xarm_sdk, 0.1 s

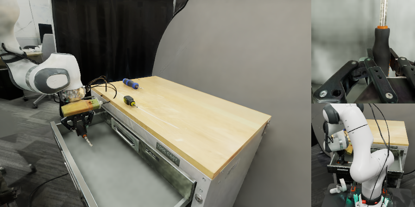R 470 282 -163, 6 -3 -100, -100 1 -6, 30. Camera 320 -367 265, 62 67 -41, 75 -65 7
arm.set_servo_cartesian([470.2, 282.1, -163.3, -176.5, -1.8, -90.4])
arm.set_gripper_position(288)

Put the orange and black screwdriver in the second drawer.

arm.set_servo_cartesian([473.0, 284.9, -175.1, -176.2, -0.3, -89.5])
arm.set_gripper_position(4)
